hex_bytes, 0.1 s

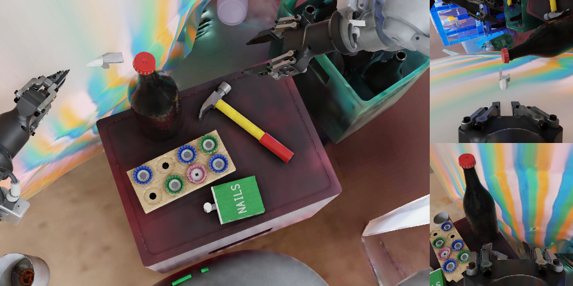R 60 851 394, -75 66 8, 15 6 99, 54. L -209 711 318, 41 33 85, -44 89 -14, 16. Camera 1389, 0 96 27, 100 0 0

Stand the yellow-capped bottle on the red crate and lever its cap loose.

6F689E7CB7567E48E06EC800800800800800800FFF
